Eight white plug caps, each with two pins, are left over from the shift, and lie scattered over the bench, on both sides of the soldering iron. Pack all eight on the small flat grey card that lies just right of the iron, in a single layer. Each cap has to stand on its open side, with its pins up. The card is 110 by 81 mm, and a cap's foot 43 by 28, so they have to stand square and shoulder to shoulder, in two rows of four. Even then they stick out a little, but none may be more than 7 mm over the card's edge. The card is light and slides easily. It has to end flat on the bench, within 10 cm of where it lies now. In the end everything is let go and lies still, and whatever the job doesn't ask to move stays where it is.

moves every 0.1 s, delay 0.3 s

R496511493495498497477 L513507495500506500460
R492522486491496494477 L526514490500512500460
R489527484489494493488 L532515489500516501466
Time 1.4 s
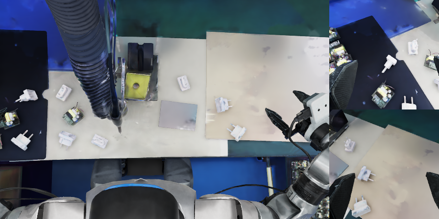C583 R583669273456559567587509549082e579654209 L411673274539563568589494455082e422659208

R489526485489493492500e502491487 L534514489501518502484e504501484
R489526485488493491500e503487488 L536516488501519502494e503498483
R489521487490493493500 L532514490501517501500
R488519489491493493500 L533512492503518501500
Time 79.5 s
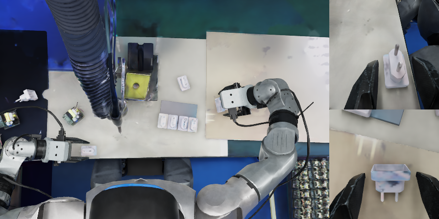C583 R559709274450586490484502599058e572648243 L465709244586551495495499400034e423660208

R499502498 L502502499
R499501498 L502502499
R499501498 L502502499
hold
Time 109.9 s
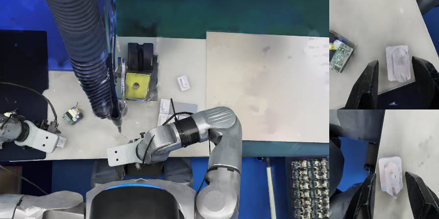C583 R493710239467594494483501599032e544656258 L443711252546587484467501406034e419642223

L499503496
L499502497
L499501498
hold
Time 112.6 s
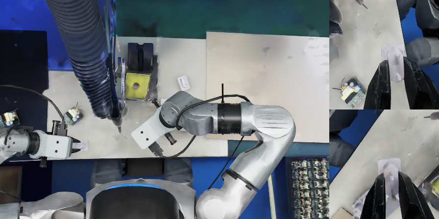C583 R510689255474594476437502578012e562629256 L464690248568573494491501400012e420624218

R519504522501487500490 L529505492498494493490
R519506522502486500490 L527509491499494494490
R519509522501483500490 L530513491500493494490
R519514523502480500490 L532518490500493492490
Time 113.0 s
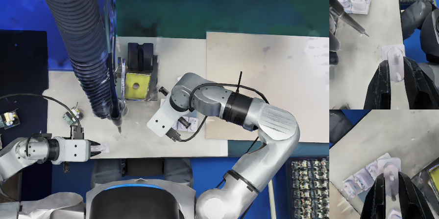C583 R518690263479594472423502564012e563630255 L476691246575566501501500400012e419628219

R517516520502481500490 L525520492500494494490
R512511514501488500490 L514515493499496496490
R509511510501488500490 L507516495499497497490e501522493
R506511507501487500490 L506516495500497497490
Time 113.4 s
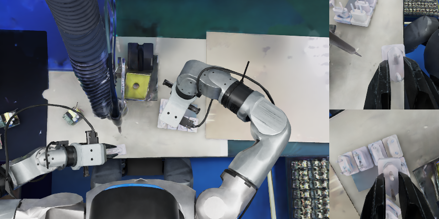C583 R524695269486594468411502545012e561634257 L486696245581558508511499401012e418637219

R505511506501488500490 L506512498501497497490
R505510506501494500490 L504507500502499498490
R504509505501497500490 L504505497
R503508504 L505503496500500497490
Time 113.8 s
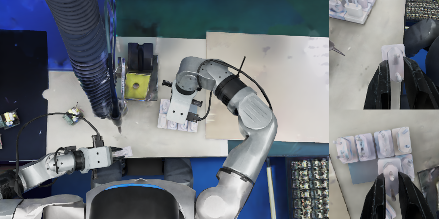C583 R526699271491594466404502528012e557639259 L489702243582556512516498401012e418646218

R502507504501499500490 L504503494499500497490
R501507504 L505502494499499497490
R501508504501500500490 L505502495499500497490
R502507504 L505501495500500497490
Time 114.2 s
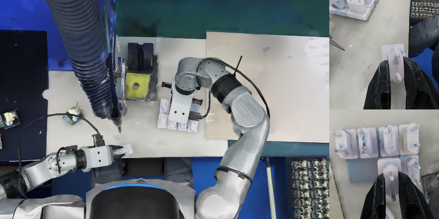C583 R527703272494594465402502522012e554642260 L489705244582555515518500402012e419649217

R502504503 L504500495
R502501503 L504498494
R501499503 L505497494
R501499503 L505497494499501497490
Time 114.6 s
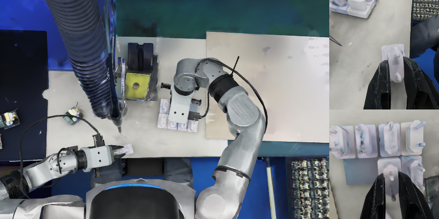C583 R527706272495594465402502520012e553643260 L489706244583554516519500402012e419651217

R501499503 L505497494499501497490
R501499503 L504497496
R501499503 L502499497
L502499498
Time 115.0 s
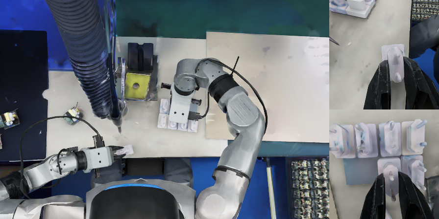C583 R527706272495594465402502520013e553644260 L489706244583553516519500402012e419651216

hold
hold
hold
hold
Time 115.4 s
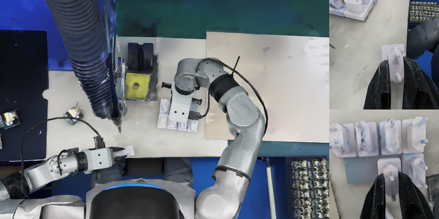C583 R527706273495594466402502521013e553644260 L490706243584552516519499402012e419652216

R500500501501499500509 L500504500499500500509
R500501501 L500508500
R501504501 L502510501
R501506500 L503509502
R499507499 L506507503
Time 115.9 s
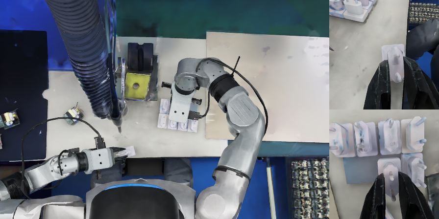C583 R527706273494594466402501522013e552644260 L491706243584551515519498402013e420652216

R498507497 L505507503
R499506496 L503506502
R500505497 L503505502
R499504496 L504506502
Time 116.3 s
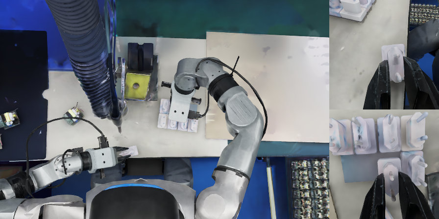C583 R527707273494594467402501521013e552644260 L493708243585551515519498402013e421656216

R499504496 L503507502
R499504496 L503507502500499503500
R501504497 L503508502500499503500
R500503497 L501507501500499503500
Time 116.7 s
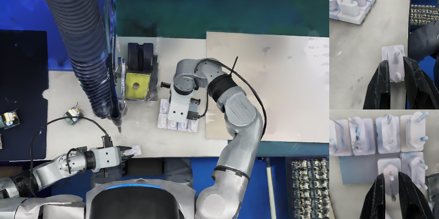C583 R526708273494594467402501521013e552644260 L495709244585550515518498402013e422658217

R500503497 L499506501
R500503498 L497505500
R500502498 L497505501
L497505501
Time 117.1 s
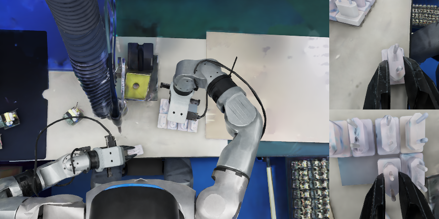C583 R526708273494594467402501521013e552645260 L497710244585550515519498402013e422659217

L497505500
L497504500
L497504501
L497504501
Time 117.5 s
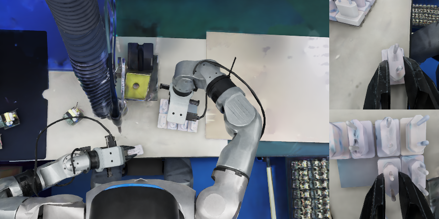C583 R526709272494594467402502521013e552645260 L497710244585551515519499402013e423660217

R500500500501501500514 L497503500499500502521
R500500500501501500506 L498503500499500501521
L502496500500500498513
L503495501
L503495501
L502496500
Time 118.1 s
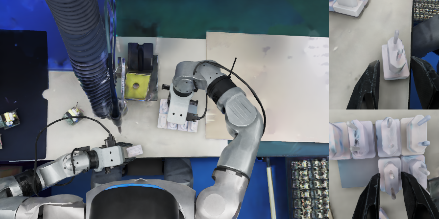C583 R526709272494594467402502521021e552645260 L495712244583554515519498402032e422659217

L502497500
R500497500 L493490500
R500495500 L485482499500500501500
R500491500 L476476501499499502500
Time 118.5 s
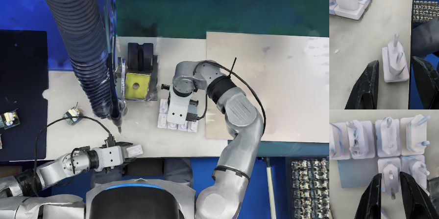C583 R526709272494594467402502521019e552645260 L496711244584553515519498402034e422659217

R498488501 L474474504499498501500
R498489502 L480480505
R497488501 L479482507500498500500
R498485501 L473483509500498501500
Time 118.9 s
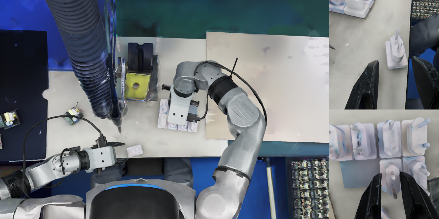C583 R527708272494594467402502522019e553644260 L489706244581556516519499402034e419650217

R498486501 L474487509
R497484500500502501500 L474487511499498501500
R496480499500504501500 L469486512499498502500
R496483500500504501500 L474490510499498502500
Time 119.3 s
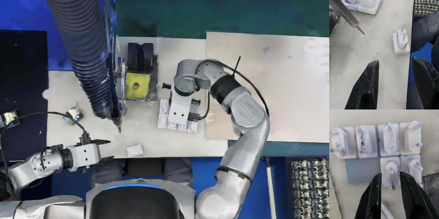C583 R527704272494594467402502522019e555641260 L480700246580558516521499402034e418639217

R493489496499504501500 L475491511500497501500
R491493494500505501500 L470491513500497502500
R483493485500510500500 L464490515500497504500
R475495476500515500500 L466490515500497503500
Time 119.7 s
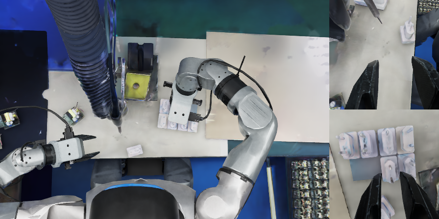C583 R526699271493594467403502526019e557638259 L471696249579559516521498402034e419631218

R478497479500512501500 L476493511500498502500
R478499478500515501500 L476493512501498503500
R475500476500518501500 L473493512501498504500
R481499480500514500500 L477494512501497503500
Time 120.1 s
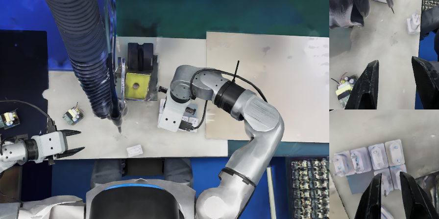C583 R521697266489594468407502537019e559636258 L462692252578561517523498403034e419627218

R481500480500515500500 L478494512501497503500
R478501478501518500500 L476494512501498503500
R476501475500521500500 L472493513501497504500
R477501475500522500500 L473493514501497504500
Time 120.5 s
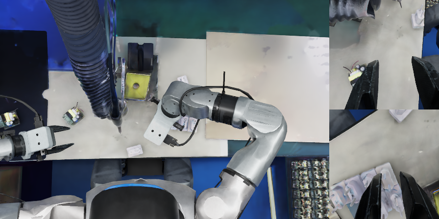C583 R514698258483594471416501554019e560635258 L456690255577562517524497403034e420626218

R480501478500523500500 L476493512501497504500
R484501481500522500500 L478494512501498504500
R491500489500515499500 L483496509501498503500
R492499491501514500500 L485496510502497503500
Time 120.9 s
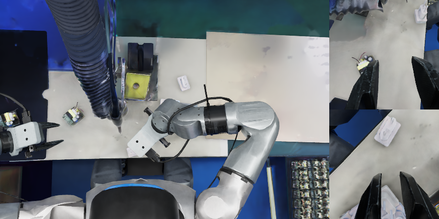C583 R505699250476594476431501573019e557638259 L449688257576563517525497403034e420626218

R491499492501514500500 L486496509501497503500
R492499490500514500500 L487496509501498503500
R494499495501513500500 L487497508501498503500
R494499495501513500500 L488497507502498502500
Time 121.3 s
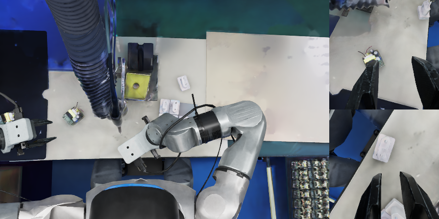C583 R501699245472594482448501586019e553644260 L446687258575564517525497403034e420626218

R494498495501514500500 L489497508502497502500
R496498498501510500500 L491497508502497502500
R499499497500513500500 L492497507502498502500
R496500495500517501500 L491497507502498502500
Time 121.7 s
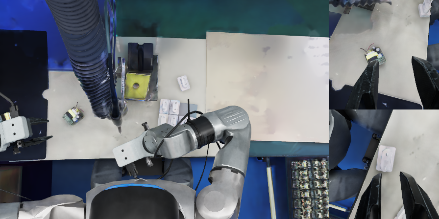C583 R498699242469594487463501593019e549653258 L444687259574565517525496403034e420627218

R498499491497513500500 L491497507502498502500
R499498492496506500500 L492498507502498502500
R499499495 L493498506502498502500
R498499497 L493498506502498503500
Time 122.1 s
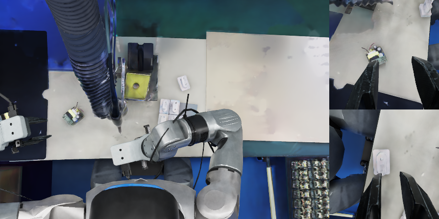C583 R497700242467594495480498598019e546657257 L443687260574565517525497403034e419627218

R498499497 L493498506501498503500
R498499497 L493498505501498503500
R498499498 L494498504
L496499503
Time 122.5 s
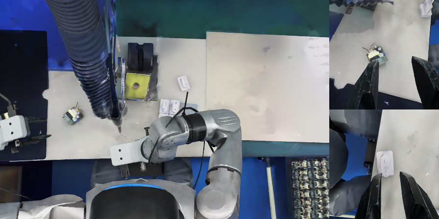C583 R496699241467594495483500599019e545657257 L443687260574565517526497403034e419627218

L498499502
hold
hold
hold
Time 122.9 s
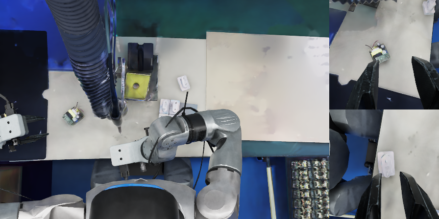C583 R496699240467594494483500599019e545657257 L441686261573566519527498404034e420627218

R499509499500500500514
R498517498500500500514
R498520501502500500507
R499517503503500500500e504498501
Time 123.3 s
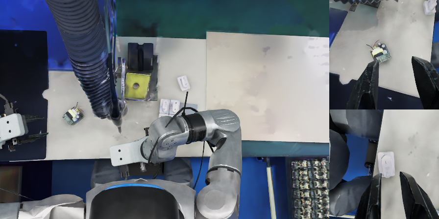C583 R496699240467594493483501599022e545658256 L441686261572566519527498404034e420627218

R499514502e504492505
R499511500
R499510499
R500510501
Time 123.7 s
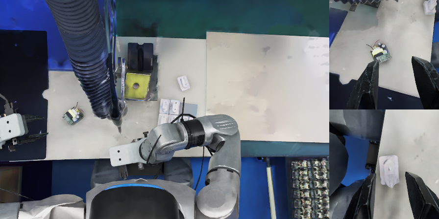C583 R495705239467594493484501599032e546661254 L441686261572566519527498404034e420627218

R500510501e499493505
R500510500e499492505
R501507500
R501504499
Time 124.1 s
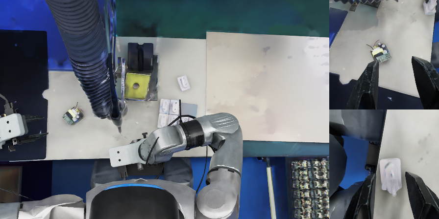C583 R494708239466594493483501599032e546660255 L441686261572566519527498404034e420627218

R501502502
R501501503
R501501503
R502500503
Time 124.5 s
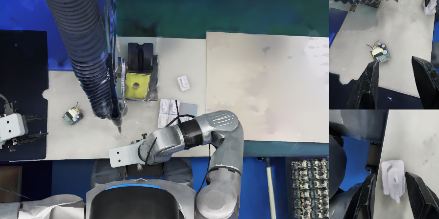C583 R494710238466594493483502599032e546658256 L441686261572566519527498404034e420627218

R501500502
hold
hold
hold
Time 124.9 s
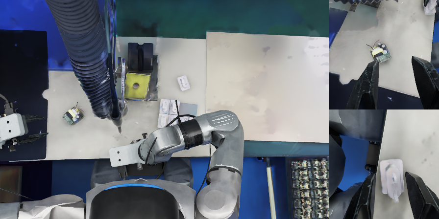C583 R494710239466594493484501599032e546658256 L441686261572566519527498404034e420627218

R500500500500500500467
R500500499500500500467
R500500499500500500482
R500500499500500500488
R500500500500500500488
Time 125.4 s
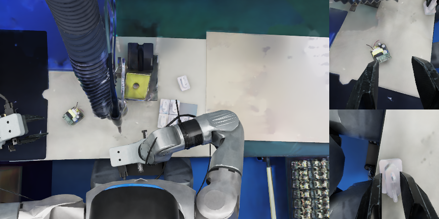C583 R495710239467594494484501599015e546658256 L441686261572566519527498404034e420627218

R500500500500500500488
R500487500500496500490
R501474500500492500490
R507460504499486500490
R514453508498483499490
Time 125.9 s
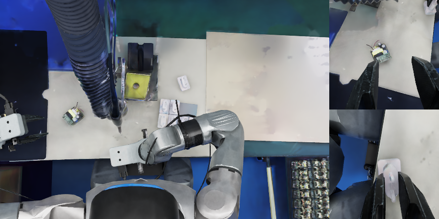C583 R495710239467594494483500599013e546657257 L441686261572566519527498404034e420627218

R521461515499482500490e525446507
R522471518499483501490e534452496
R521480519499485502490
R522487519499483501490
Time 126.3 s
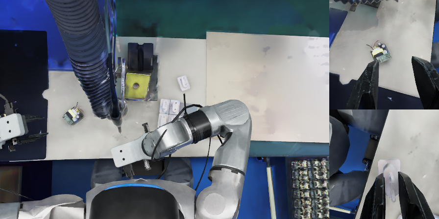C583 R499697242470595489467501594013e549645261 L441686261572566519527498404034e420627218

R526491523500482501490
R524495524501484501490
R526498526501483501490
R527500527501481500490
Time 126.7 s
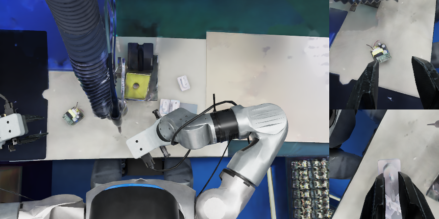C583 R508690249472594482451502587013e560631257 L441686261572566519527498404034e420627218

R524501524501485500490
R525503524501484500490
R529504527501482500490
R523503522502488500490
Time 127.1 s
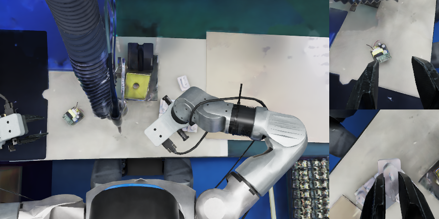C583 R517689257475594476434502575012e567629252 L441686261572566519527498404034e420627218

R522505521502487500490
R522508520501483500490
R524514523501480499490
R522516520501480500490
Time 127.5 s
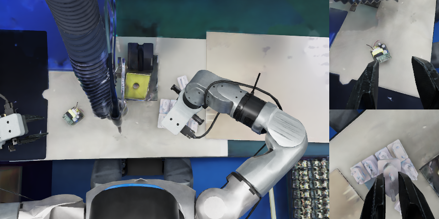C583 R525690264480594472421502561012e567631252 L441686261572566519527498404034e420627218

R516510514502488500490
R513511510502488500490
R508512507502487500490
R507512507501488499490
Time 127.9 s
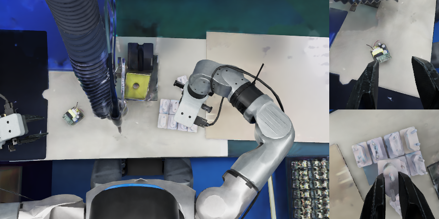C583 R532696269487593467409502541013e564636255 L441686261572566519527498404034e420627218

R506509507501494499490
R505508505501497500490
R504508504
R503508504501499500490
